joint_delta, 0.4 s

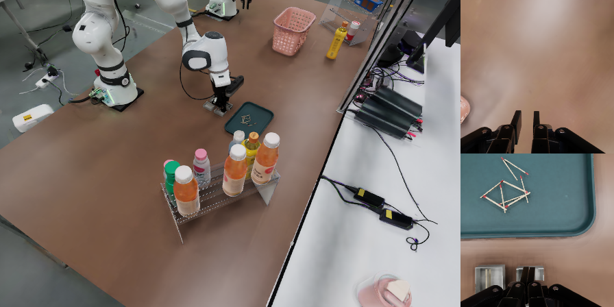R joints 24 19 -6 -143 -15 170 37, 477 -356 34, 17 -1 -99, -5 -100 0, 2. L joints -58 -9 4 -129 0 125 2, 320 124 292, 4 -7 -100, -80 -60 1, 18. Camera 888 -1139 884, -24 54 -81, 87 49 6

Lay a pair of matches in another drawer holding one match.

R500500500500500500500511 L500500500500500500500499
